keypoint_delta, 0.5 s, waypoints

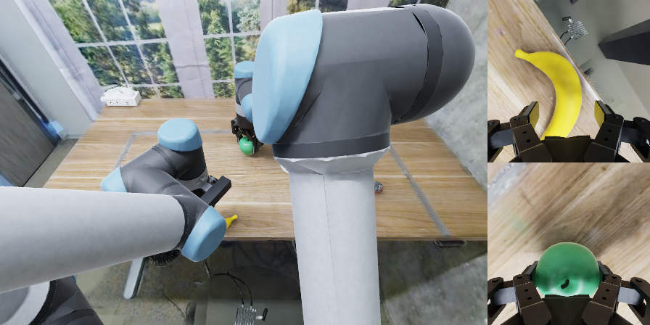R 6 591 640, 0 100 -1, 76 0 -65, 62. L -124 569 343, 0 100 1, -58 1 -82, 66. Camera 628, -1 73 68, 100 2 0

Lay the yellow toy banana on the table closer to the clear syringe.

R543402466529499474469499525 L499534498500500500500501500
